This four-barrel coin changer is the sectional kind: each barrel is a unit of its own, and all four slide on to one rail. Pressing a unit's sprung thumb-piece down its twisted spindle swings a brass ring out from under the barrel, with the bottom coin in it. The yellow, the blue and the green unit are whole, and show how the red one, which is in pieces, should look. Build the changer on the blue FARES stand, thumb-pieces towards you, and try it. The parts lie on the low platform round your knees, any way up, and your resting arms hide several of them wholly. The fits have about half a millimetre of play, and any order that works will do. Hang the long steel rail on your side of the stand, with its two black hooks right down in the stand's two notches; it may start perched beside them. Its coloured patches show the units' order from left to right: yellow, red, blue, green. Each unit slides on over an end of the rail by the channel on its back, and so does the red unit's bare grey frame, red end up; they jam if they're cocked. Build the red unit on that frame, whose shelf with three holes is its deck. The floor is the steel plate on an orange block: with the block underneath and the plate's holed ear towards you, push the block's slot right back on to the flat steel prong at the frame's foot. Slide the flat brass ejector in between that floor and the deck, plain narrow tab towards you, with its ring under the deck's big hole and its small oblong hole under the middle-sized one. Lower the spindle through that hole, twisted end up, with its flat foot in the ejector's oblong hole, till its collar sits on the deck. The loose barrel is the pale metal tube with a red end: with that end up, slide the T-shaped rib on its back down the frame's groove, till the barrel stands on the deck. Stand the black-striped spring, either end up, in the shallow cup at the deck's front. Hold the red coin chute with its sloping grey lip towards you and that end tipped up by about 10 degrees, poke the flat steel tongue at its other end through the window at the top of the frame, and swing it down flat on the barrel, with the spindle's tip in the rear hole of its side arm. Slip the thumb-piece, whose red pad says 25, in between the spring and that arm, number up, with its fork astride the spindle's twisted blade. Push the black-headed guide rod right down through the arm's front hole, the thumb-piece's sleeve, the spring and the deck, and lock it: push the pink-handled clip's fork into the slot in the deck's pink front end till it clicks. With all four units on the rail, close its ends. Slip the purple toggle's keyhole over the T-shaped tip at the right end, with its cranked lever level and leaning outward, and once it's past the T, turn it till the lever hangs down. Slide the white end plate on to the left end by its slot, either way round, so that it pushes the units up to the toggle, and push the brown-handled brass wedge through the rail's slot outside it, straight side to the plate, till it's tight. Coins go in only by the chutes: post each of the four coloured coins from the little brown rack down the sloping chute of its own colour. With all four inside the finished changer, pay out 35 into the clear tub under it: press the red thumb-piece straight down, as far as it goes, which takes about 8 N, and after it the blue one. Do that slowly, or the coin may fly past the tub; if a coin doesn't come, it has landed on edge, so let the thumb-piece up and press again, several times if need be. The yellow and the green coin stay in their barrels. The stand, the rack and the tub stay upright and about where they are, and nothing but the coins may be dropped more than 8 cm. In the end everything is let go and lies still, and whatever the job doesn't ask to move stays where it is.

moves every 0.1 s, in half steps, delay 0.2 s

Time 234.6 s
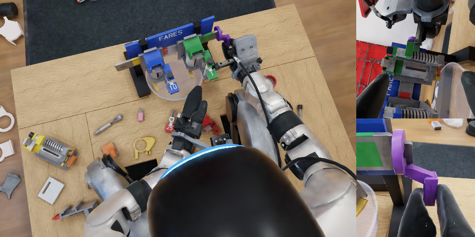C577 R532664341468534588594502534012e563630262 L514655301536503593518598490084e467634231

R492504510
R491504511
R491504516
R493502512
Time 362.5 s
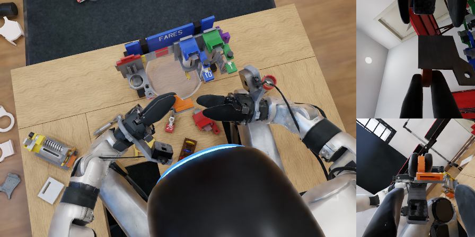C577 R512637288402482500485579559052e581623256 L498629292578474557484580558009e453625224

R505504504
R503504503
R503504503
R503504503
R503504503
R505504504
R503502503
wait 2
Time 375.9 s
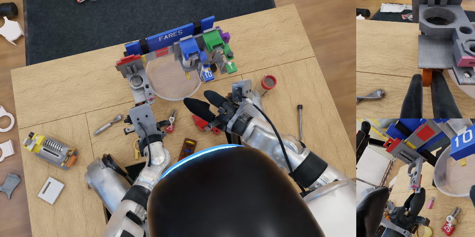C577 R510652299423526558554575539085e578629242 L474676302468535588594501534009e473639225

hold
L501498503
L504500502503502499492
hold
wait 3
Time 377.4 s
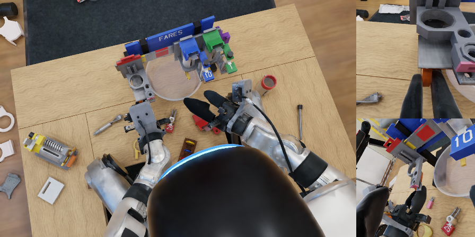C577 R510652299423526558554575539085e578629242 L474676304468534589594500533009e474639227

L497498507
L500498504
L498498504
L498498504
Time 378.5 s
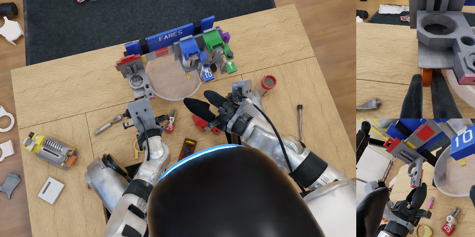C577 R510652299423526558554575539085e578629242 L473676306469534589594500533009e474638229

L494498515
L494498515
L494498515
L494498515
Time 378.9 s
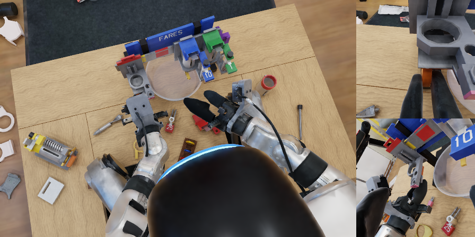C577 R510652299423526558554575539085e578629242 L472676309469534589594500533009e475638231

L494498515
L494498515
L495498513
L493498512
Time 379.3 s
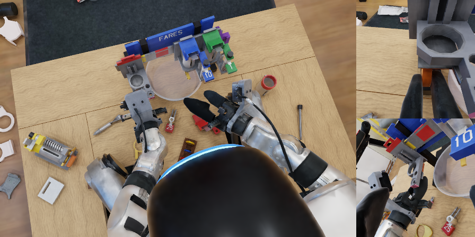C577 R510652299423526558554575539085e578629242 L471676311468534589594500534009e476637233

L500500500
hold
hold
hold
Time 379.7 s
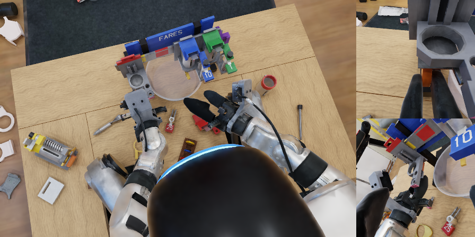C577 R510652299423526558554575539085e578629242 L471676311468534589594499534009e476637233

hold
L504500502501500498514
L502500501501500498510
L498500499500500500507
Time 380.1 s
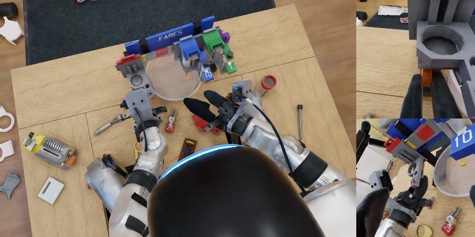C577 R510652299423526558554575539085e578629242 L472676311468534589594499534014e476637233

hold
hold
hold
hold
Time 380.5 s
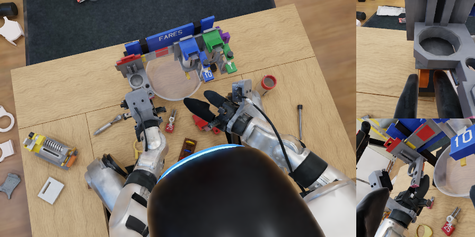C577 R510652299423526558554575539085e578629242 L472676311469534589594499533017e476637233

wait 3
R512504503509496489500 L499504491
R524506505519492475500 L501504483
R533508509525490465500 L510506459
R535508510526492463500 L522506440
R538510513524494462500 L503492441503492510540
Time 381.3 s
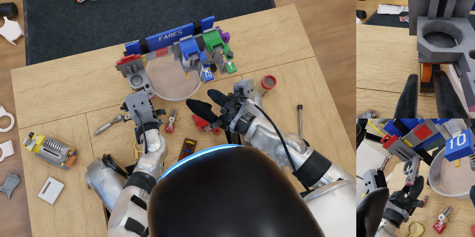C577 R513653299424530558560565547085e580627243 L472677308468535588594499534017e475638230

R541508515525494460500 L476476453502482520540
R543506517525492460500 L455460477506486533530
R544506518525494460500 L452456491506496539512
R547504522525494460500 L452452500507504542500
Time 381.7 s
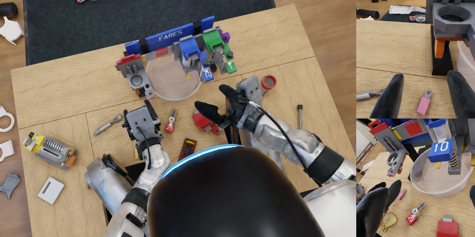C577 R520655301429538559570542558085e584623245 L469674299458530586591508541058e471638224

R548502524525496460500 L455448505509506542500
R550498527525496460500 L458446507509508542500
R551498528525498460500 L461448506506508544500
R553492528526498459500 L464446503506508544500
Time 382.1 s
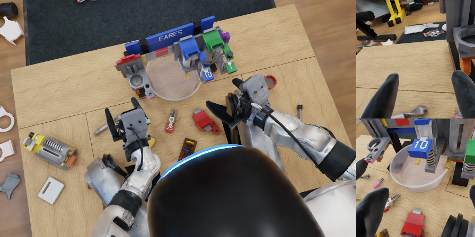C577 R529656304437547562574513566085e589617247 L459665299455514588586533539061e464635222

R554488531526498459500 L466446503506506544500
R555482535527500459500 L467444502508506544500
R556478538527500459500 L467442502508506544500
R555464544529502460500 L473444502505508545500
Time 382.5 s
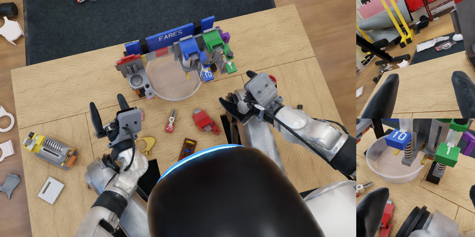C577 R537655308448552568573486567085e591612249 L452656300458500591577553536061e459631222

R554454552530502463500 L480446507503510545500
R544440557531502472500 L490460509500510537500
R537430558530502480500 L495470511498510532500
R532424559528502484500 L500476511495510528500
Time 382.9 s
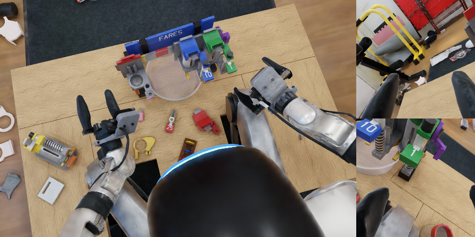C577 R544649314456551574567463564085e593607251 L450648300464490593565569533061e455628222

R524446542519504490500 L497484507497506518500
R515444538516504498500 L501488509495506517500
R511432541518502503500 L501490513492508519500
R509416547520500504500 L502488516490512524500
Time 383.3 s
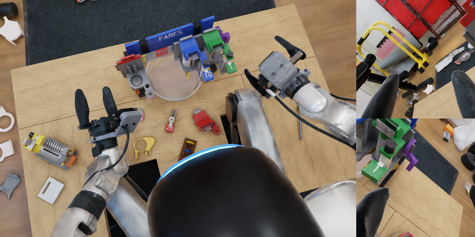C577 R547640321459544580565452559085e594602254 L451646302471489595558577526061e452625222

R508434538516502504500 L498490510495508517500
R512432535516504504500 L503498510491508516500
R512420535519502508500 L505502513487508516500
R512406539523502507500 L507504516484510517500
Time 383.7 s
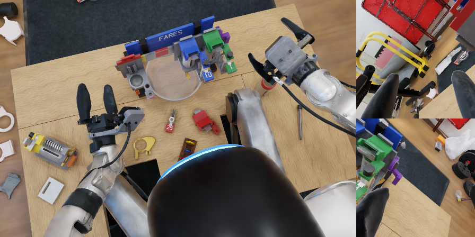C577 R547628327457536583565449556085e594599255 L453646304480493598550585516061e451623224

R511428532517502507500 L502502512490506513500
R511456522512504503500 L504510512485508515500
R509474515506504500500 L508516516477512519500
R508478512506504500500 L512524518469514522500
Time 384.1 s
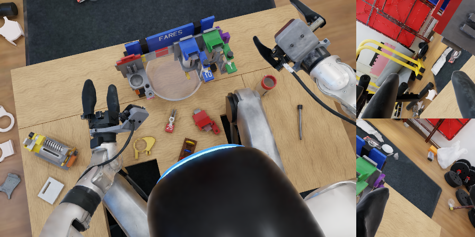C577 R548620330456530585566448553085e595598255 L456649306488502599544590503061e450621225

R508482512506504500500 L511532515466514521500
R508482512506504500500 L506534511466512521500
R508484512504504500500 L503534510465510522500
R509486510 L498534506465508522500
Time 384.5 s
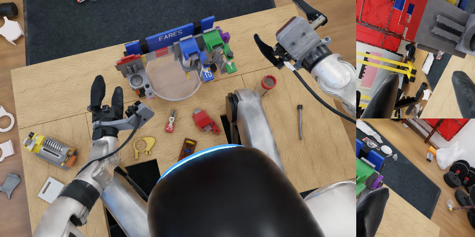C577 R548620330456529585567447553085e595598255 L459654309496520598534592483061e449619228

R509484510 L493534501463506522500
R509484510504502500500 L493532497462506519500
R509484510506502500500 L489530495462504519500
R509484510506504500500 L488530493462502519500
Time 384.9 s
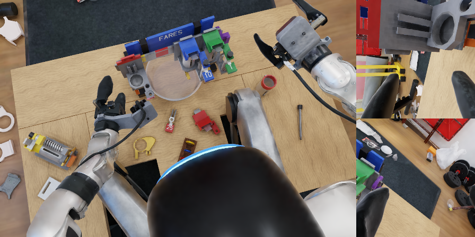C577 R548620330455529585567448553085e594598255 L460662308498545589520587456061e449616231

R510484513506504500500 L485530489463500517500
R511486511504504500500 L492530484462498515500
R509486510 L495530481461498512500
R509486510504504500500 L501530477459496509500
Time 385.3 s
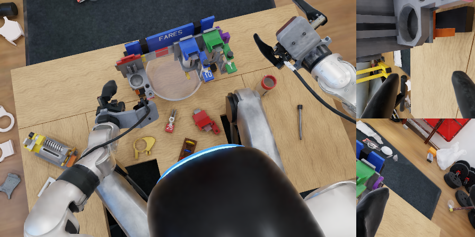C577 R548620330455529585567448553085e595598255 L460669305495566575511575435061e450614235

R511486511504504500500 L507530473460496507500
R511484511504504500500 L514530467460494503500
R511484511504504500500 L519530464458496502500
R510484513504504500500 L522528462459496500500
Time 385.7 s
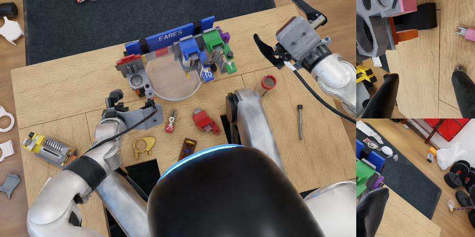C577 R548620330455529585567448553085e595598255 L464676299493583555508556417061e452613239

R508486512504504500500 L524526458459496500500
R511486511504504500500 L519520454458494502500
R511488511505504498500 L519516454460494503500
R511488511505504498500 L508506471475494503500
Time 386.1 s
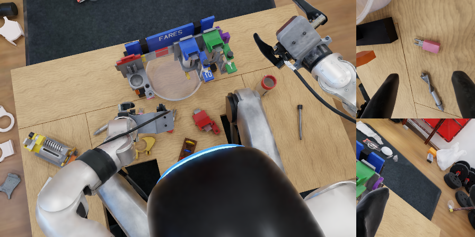C577 R547619330455529585567448553085e594598255 L470681291493594534508534406061e454613243

R511486511504504500500 L506504474478494502500
R511486511504504500500 L506500474477494504500
R509486510504504500500 L511498474477496504500
R511486511504504500500 L502498486486494503500
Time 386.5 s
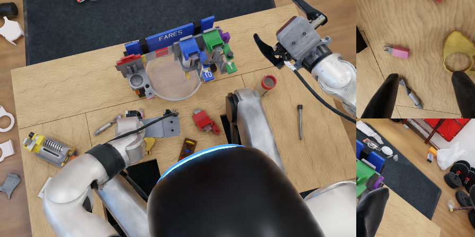C577 R548620330455529584567448553085e595598255 L473683284492598516508517402061e457613246

R511486511504504500500 L500496489488494502500
R511486511504504500500 L503494493488496502500
R509486510504504500500 L501494492490496503500
R511486511504504500500 L499494493492494503500
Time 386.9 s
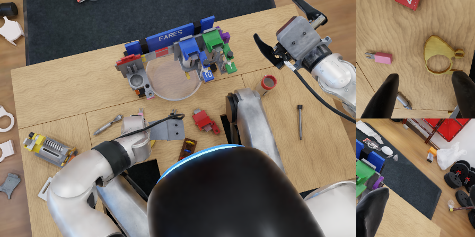C577 R548619330455529585567448553085e595598255 L475683279490599505508506400061e458613248

R507488509 L500494494493494501500
R507488509 L505494493491496501500
R508490507 L505494493491496501500
R508490507 L502494501
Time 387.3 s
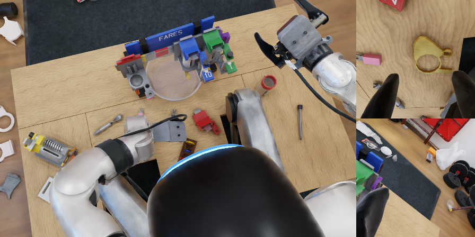C577 R548619330455528585567448553085e595598255 L475683276489599499509500400061e459613249

R508490507 L497494507
R505490509 L495494511
R505490509 L495494511
R506490507 L495494511
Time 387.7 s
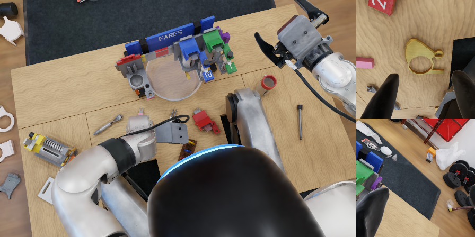C577 R548619330456529585567448553085e595598255 L476683275489599496509497400061e460612249

R508492507 L495492511
R508492507 L497494512
R506492507 L497494512
R506490507 L497494512
R506490507 L497494512
R506490507 L497494512
R506490507 L498494510
R506490507 L499496508
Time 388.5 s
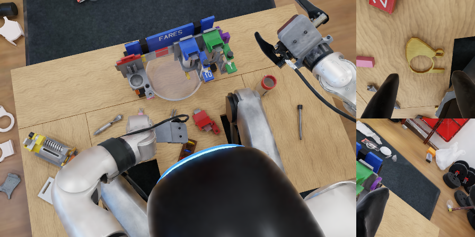C577 R548619330456528585567448553085e594598255 L475683276488599496510497401061e460612249

R506494507 L500498504
R505496504
R501498503
hold
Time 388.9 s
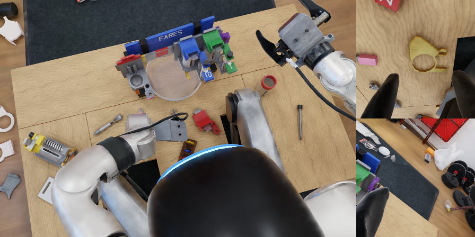C577 R549618331456528586567447551085e594597255 L475683276488599496511498401061e460612249

hold
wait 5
L496514498499502502500
L493526497498504504500
L490532494498504506500
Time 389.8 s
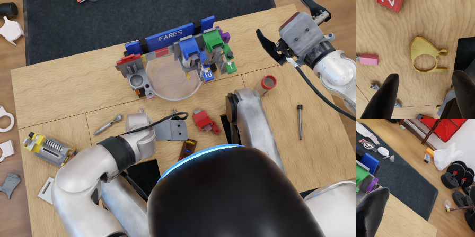C577 R549618331456527586567447551085e594597255 L475683277489599497511498401061e460613249

L490524494498502506500
L491520496
L493520497
L493522495
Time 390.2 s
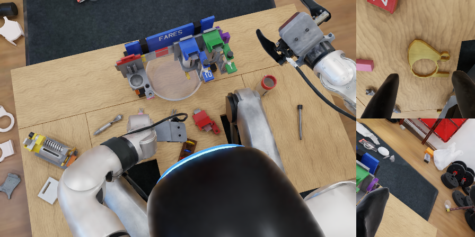C577 R549618331456527586567447551085e594597255 L475686276487599495511497401061e462615250

L495516496
L495516496
L495518496
L493520495
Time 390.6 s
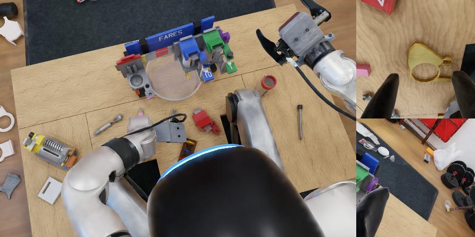C577 R549618331457527586567447551085e594597255 L474689276487599495511497401061e463616249

L493514495
L495510496
L498506495
L498506495
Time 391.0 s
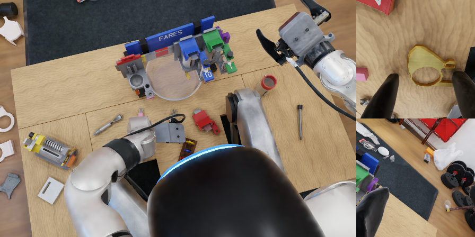C577 R549618331457527586567447551085e594597255 L474691276487599495511497401061e463617249

L496506494
L496504494
L496504494
L496504494
L496506494
L496504494
L496504494
L496504494
L496506494
L496506494
L497504497
L497502497
L497502497
L497504497
L497504497
L497502497
L497502497
L497504497
L497504497
L497502497
L497502497
L496504494
L492504493
L494502493499502502460
L498502495499502502460
L500502496499502502460
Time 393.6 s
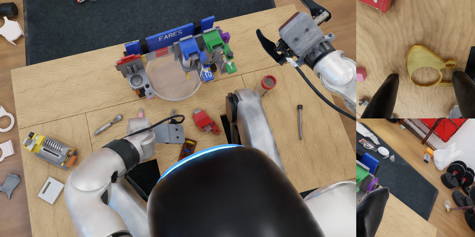C577 R549618331457527586567447551085e594597255 L473691276486599495511497401044e463617249

L500502496500502500462
L500502496498502499462
L500502496498502499462
L499504497
